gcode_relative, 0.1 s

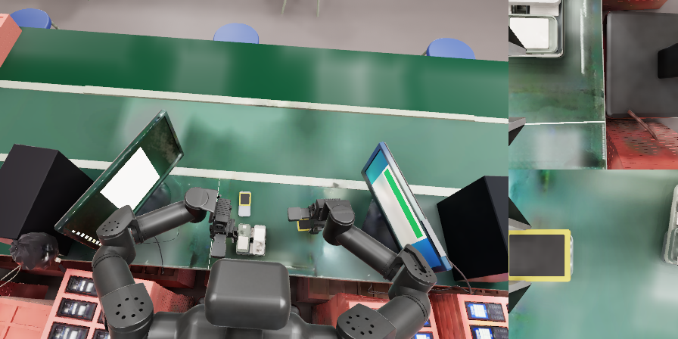R 407 -228 90, -1 8 -100, 99 15 0, 47. L 318 110 107, -17 0 -99, 0 100 0, 62. Camera 57 -6 1314, 42 2 -91, 8 -100 2

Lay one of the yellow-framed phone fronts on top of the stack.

T1 G91 G1 X-2.3 Y13.0 Z1.1 A-0.1 B0.0 C-0.2 S29.6
T2 G91 G1 X-2.2 Y5.8 Z1.3 A0.0 B0.0 C0.0 S62.6
